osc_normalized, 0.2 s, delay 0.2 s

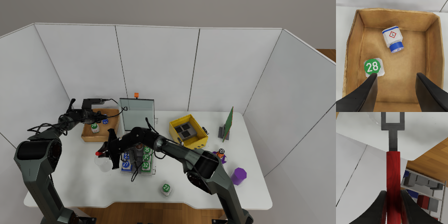R 252 223 234, -3 80 -60, -92 -25 -29, 15. L 500 340 156, 57 4 -82, 6 -100 0, 43. Camera -103 -45 923, 65 -1 -76, 1 -100 2

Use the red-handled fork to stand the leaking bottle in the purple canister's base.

[0.021, 0.068, -0.009, 0.030, 0.024, -0.026, 1.00, 0.000, 0.000, 0.000, 0.000, 0.000, 0.000, 0.12]
